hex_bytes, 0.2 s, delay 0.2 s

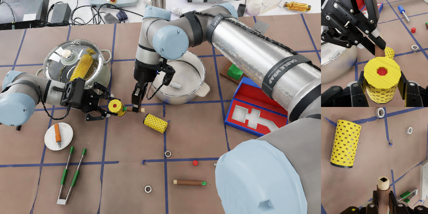R -115 655 297, -29 78 -56, -14 -61 -78, 18. L -188 657 299, 85 52 -3, -13 14 -98, 46. Camera 800, -4 91 41, 100 5 0

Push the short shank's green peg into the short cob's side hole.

7DC7FF80A80A7F380CFED800800800800800800EEA
